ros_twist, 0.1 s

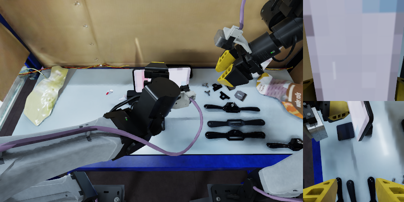R 289 -149 213, -2 62 -78, 98 -15 -15, 44. L 303 23 170, 94 -15 -31, -31 -2 -95, 79. Camera -20 46 562, 54 -1 -84, -1 -100 0

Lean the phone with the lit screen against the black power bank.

right_twist: {linear: {x: 0.007, y: 0.133, z: 0.000}, angular: {x: 0.20, y: 0.06, z: 0.31}}
right_gripper: {position: 0.043}
left_twist: {linear: {x: -0.051, y: 0.078, z: -0.037}, angular: {x: 0.40, y: 0.01, z: -0.12}}
left_gripper: {position: 0.064}
